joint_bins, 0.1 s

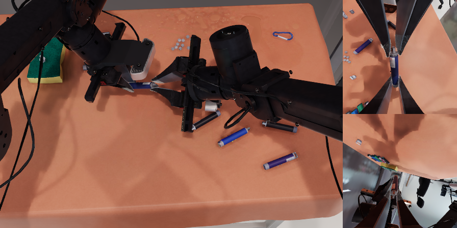R joints 29 105 57 11 -35 135, 367 3 114, 28 80 -53, -95 15 -28, 11. L joints -21 131 111 -67 30 87, 389 58 81, -19 -47 -86, -94 34 2, 11. Camera -31 -9 850, 42 -2 -91, -4 -100 0

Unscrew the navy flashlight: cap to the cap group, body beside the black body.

128 128 127 129 128 86 0 128 128 128 128 128 128 0
